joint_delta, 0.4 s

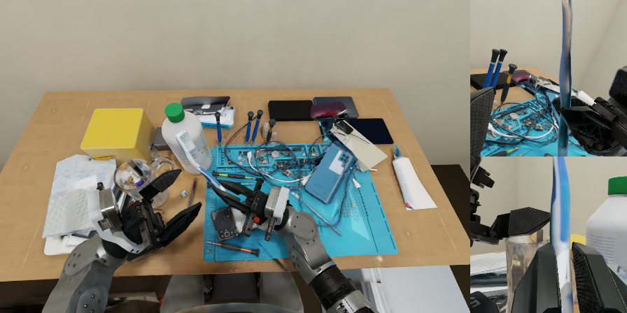R joints -2 -14 26 8 26 -35 48, 211 19 163, 40 86 33, 91 -42 -1, 9. L joints 20 14 11 -33 -39 17 -57, 199 75 198, 59 -78 19, -78 -51 36, 82. Camera 100 1 501, 46 -3 -89, -3 -100 2

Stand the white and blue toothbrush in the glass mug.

R500500500500500500500491 L499496495497492500500500
